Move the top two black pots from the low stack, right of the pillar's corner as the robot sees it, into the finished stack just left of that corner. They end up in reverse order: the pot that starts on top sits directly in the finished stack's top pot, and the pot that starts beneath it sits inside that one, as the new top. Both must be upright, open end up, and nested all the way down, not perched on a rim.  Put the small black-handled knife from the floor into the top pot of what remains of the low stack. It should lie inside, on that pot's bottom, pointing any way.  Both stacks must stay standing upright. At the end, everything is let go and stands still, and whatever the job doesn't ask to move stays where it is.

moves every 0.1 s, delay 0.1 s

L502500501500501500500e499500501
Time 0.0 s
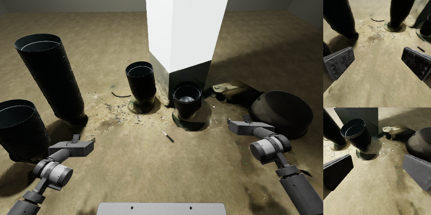C548 R600666373500565576600504496086e605629247 L399684355498568574600500502086e396632231 E500548

L511504502499505502500e498500505
L520504506498510504500e497500511
L527504510497515506500e495499517
L532505512497518507500e493498522
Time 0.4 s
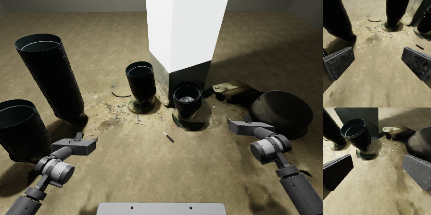C548 R600666373500565576600504496086e605629247 L403684358502568573600504493086e395632234 E500548

L536505512497521509500e491497525
L537505511497524511500e490495528
L537505510497526513500e489493532
L534505508497527514500e489491533
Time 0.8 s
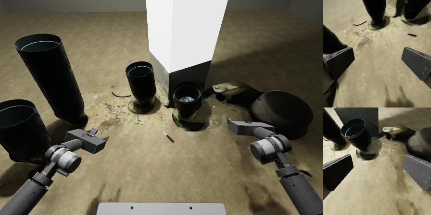C548 R600666373500565576600504496086e605629247 L418685364515572567590518461086e391630246 E500548

L529506506497529515500e489488534
L524507503497530516500e488485535
L517507501497529517500e488483535
L509508499497528518500e489481533
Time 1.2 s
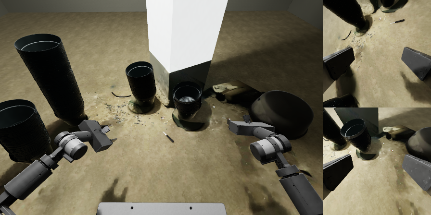C548 R600666373500565576600504496086e605629247 L430686367524579556559534427086e386624261 E500548

L501507498497527517500e490480531
L495506498496526517500e490479528
L490505498496523516500e491479526
L485505497497521514500e491480522
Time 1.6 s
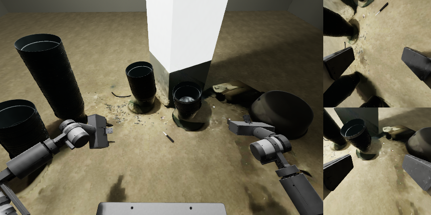C548 R600666373500565576600504496086e605629247 L429688367522588543516540410086e382616274 E500548

L483504497497519513500e492482518
L483503497496515511500e495484516
L485502497497512509500e495486512
L488502497498509507500e496490508
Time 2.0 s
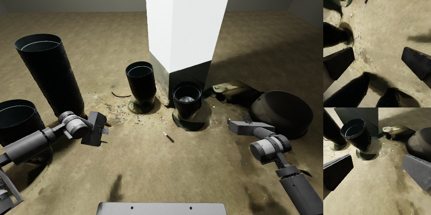C548 R600666373500565576600504496086e605629247 L423689367516593534486537408086e378608281 E500548

L493502497498505504500e498495504
L498503497e500499501
L500503497
L500504497
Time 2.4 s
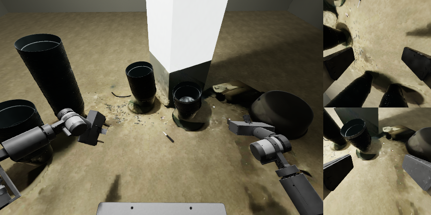C548 R600666373500565576600504496086e605629247 L420688367513594532479534409086e377606284 E500548

L500504497
L500503497
L500502498
L500502498
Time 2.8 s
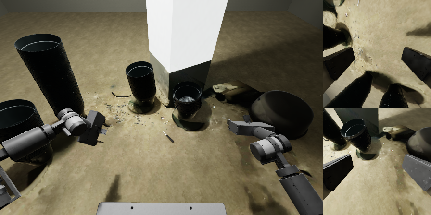C548 R600666373500565576600504496086e605629247 L420689367513594532478534409086e377606284 E500548

hold
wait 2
B505499495
B510499489
B515499485
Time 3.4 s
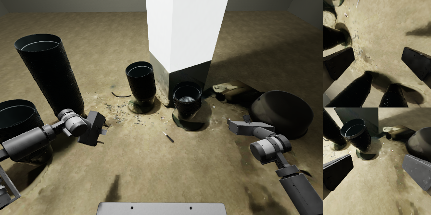C548 R600666373501565576600504496086e605629247 L420689367513594532478534408086e378606284 E500548

B518498482
B519498481
B519497481
B519497481
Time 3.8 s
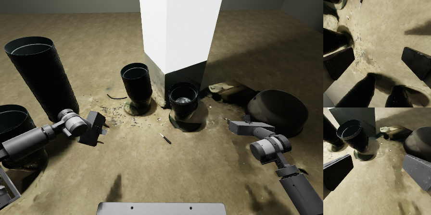C548 R600664371501565576600504495086e604627246 L420687367513594531477534409086e377603284 E500548

B519497482
B519498481
B519498481
B519498481
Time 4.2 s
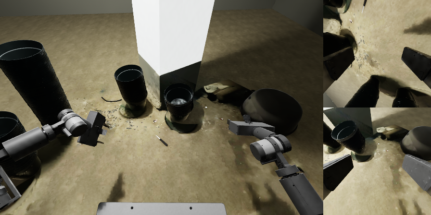C548 R606666373502565576600504495086e609629248 L426689370513594531476534409086e383605288 E500548

B519497481
B519497481
B519497481
B519498481
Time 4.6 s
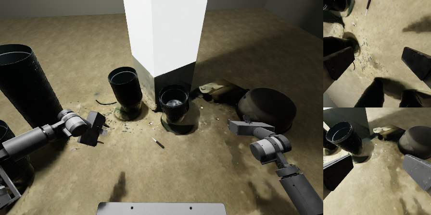C549 R602665372501565576600504496086e606628247 L422688367513594532478534409086e380605284 E500548

B519498481
B519498481
B519497481
B519497481
